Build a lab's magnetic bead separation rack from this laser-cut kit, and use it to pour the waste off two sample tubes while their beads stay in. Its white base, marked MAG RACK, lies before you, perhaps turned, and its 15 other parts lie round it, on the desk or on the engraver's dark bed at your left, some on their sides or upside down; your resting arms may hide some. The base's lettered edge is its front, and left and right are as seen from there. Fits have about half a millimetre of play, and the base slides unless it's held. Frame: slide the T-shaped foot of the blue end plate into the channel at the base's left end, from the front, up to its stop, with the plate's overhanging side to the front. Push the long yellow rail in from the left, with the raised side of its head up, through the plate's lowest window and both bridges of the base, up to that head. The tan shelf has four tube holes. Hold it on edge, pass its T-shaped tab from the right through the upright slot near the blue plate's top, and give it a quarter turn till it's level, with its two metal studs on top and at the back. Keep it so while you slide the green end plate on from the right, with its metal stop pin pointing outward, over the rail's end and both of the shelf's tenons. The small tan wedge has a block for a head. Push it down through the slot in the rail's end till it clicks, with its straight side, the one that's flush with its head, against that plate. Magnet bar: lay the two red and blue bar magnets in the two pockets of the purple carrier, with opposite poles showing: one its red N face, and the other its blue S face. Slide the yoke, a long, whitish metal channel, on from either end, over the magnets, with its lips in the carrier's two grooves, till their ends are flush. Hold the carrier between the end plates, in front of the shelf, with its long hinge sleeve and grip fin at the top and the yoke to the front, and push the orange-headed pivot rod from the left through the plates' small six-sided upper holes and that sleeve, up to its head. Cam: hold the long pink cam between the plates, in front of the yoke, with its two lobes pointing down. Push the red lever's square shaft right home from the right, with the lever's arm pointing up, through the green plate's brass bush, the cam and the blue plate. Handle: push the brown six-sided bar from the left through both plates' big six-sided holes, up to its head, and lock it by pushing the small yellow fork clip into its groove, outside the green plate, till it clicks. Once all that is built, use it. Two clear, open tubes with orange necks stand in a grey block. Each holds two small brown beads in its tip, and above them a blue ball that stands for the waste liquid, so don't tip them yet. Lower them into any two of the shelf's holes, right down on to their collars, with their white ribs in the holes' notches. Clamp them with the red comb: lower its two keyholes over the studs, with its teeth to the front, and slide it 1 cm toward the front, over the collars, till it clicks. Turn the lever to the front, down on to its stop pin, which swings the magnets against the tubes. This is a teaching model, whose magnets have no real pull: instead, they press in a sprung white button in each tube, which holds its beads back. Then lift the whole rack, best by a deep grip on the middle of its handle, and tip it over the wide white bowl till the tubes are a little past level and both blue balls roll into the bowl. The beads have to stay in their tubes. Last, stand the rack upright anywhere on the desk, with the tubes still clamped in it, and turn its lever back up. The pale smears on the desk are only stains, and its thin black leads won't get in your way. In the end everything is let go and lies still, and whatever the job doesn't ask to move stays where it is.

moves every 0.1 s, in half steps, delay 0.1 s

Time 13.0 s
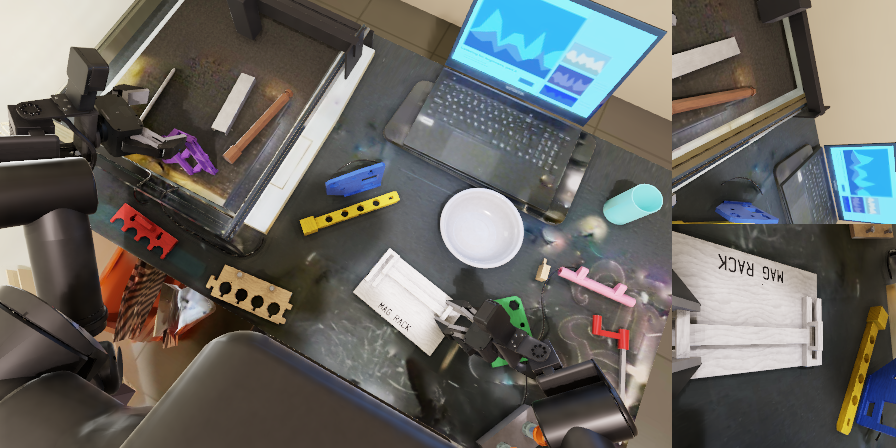C574 R556719266443571542561501579035e587632171 L433660346562560550564498423107e410653241

R503498519502488499490
R501500515502490499490
R499500512500488500490
R500500516500490500490
R501500515502490499490
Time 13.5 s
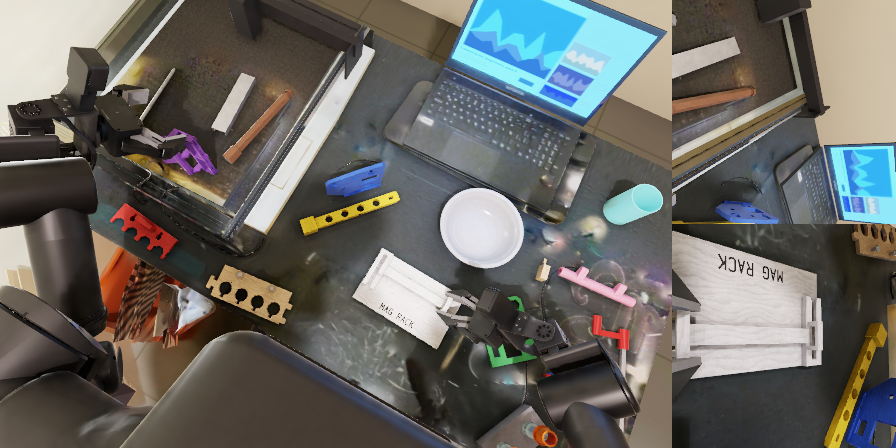C574 R557719270439571535551501586035e587634179 L433660346562560550564498423107e410653241

R498500513502488499490
R500500513500488500490
R502500512500492500490
R500500509
hold
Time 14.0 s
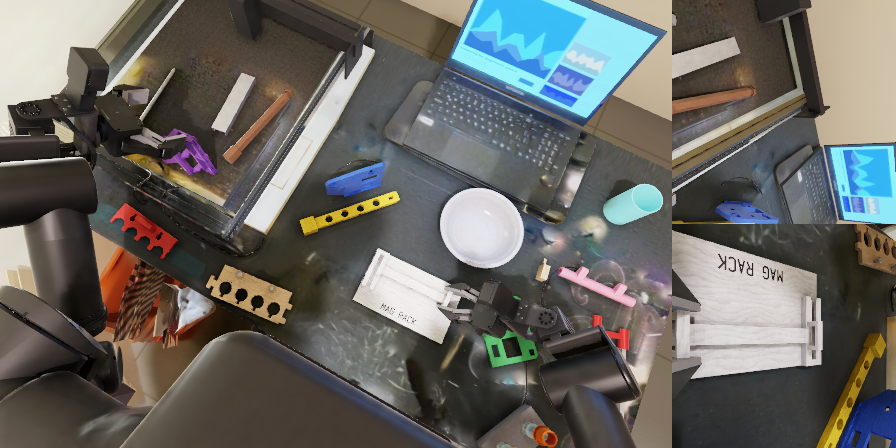C574 R557719273436570530543501590035e586635184 L433660346562560550564498423107e410653241

hold
hold
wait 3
L523474497512506510460
L547446495524510519460
L562434492528514523460
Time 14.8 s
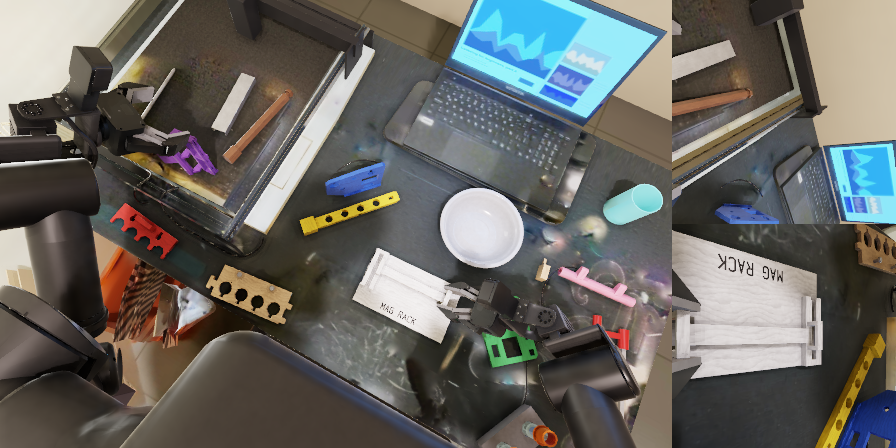C574 R557719273436570530543501590035e586635184 L436656346561560553562505422089e409652240

L562436492527514524460e458484502
L561436490527514524460e448480509
L561438488527514524470
L538464491526518523485
L515490494521524523495
